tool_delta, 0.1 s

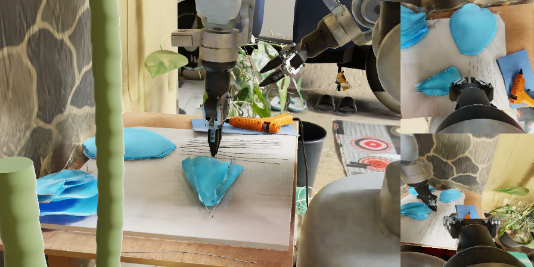R 135 326 1269, -81 58 10, 10 -4 99, 103. L 28 423 1071, -3 100 1, 29 0 96, 12. Camera 439, 0 34 94, 100 0 0

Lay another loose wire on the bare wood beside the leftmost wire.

L499499506500500500501
